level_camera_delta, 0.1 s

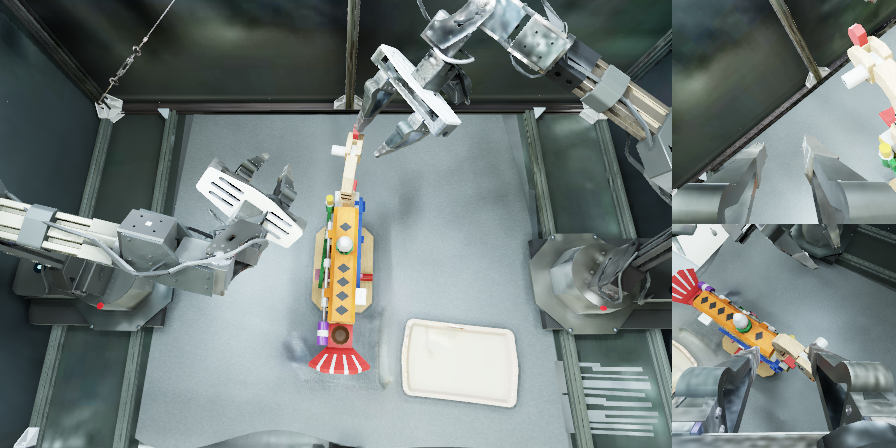R 50 514 307, -53 76 -36, -52 4 85, 43. L -95 537 275, 14 53 84, 77 47 -42, 25. Camera 828, 0 95 32, 100 0 0

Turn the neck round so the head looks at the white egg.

R493506493518483495501 L490495497488486483501
